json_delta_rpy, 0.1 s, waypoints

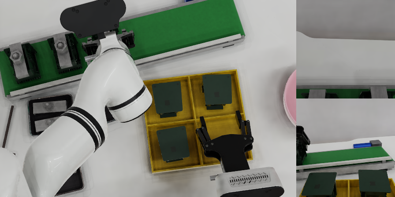R 307 -138 55, 89 -6 -46, -6 -100 1, 61. L 508 36 77, 55 2 -84, 4 -100 0, 60. Camera 166 35 950, 23 -5 -97, -22 -97 0

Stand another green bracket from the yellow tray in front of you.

{"right": {"position": {"x": -0.1, "y": 0.1, "z": -0.1}, "rotation": {"roll": 0.4, "pitch": -0.1, "yaw": 0.1}, "grip": 1.00}, "left": {"position": {"x": -0.4, "y": -0.2, "z": -1.1}, "rotation": {"roll": 0.0, "pitch": 0.6, "yaw": -0.5}, "grip": 1.00}}
